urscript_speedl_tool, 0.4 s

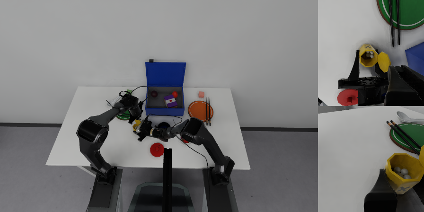R -150 967 467, -80 46 39, 44 0 90, 43. L -133 877 504, 7 99 14, 43 -16 89, 15. Camera 988, -1 83 55, 100 1 0

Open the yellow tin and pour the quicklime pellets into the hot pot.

speedl(in_tool([0.000, 0.000, 0.000, 0.00, 0.00, 0.00]), a=5) # right
rq_move(184) # right
speedl(in_tool([0.000, -0.001, 0.000, 0.00, 0.00, 0.00]), a=5) # left
rq_move(255) # left
